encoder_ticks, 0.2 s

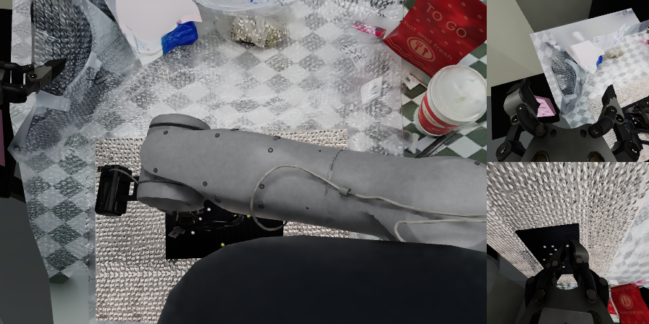R joints -11 -104 -23 -62 -11 -7 67, 307 128 39, -3 1 -100, 100 0 -3, 5. L joints 83 -84 -118 -117 61 -34 -69, 458 355 235, 80 -20 -57, -26 -97 -2, 121. Camera 169 37 1024, 20 2 -98, 10 -100 0
1927,862,1781,1347,1924,1969,2815,5,2994,1097,710,713,2741,1661,1266,121

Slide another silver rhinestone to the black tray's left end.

1924,860,1777,1349,1919,1973,2811,14,2994,1097,710,713,2741,1661,1266,121
